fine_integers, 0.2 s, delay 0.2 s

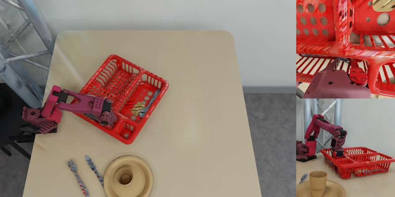R 210 -41 25, -20 2 -98, 81 -56 -18, 22. Camera 352 -380 912, 2 44 -90, 100 -6 -1
20961,-4148,2494,-26694,-14040,2589,2155

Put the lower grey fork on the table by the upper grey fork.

19647,-3183,3805,-26957,-13630,2717,2028
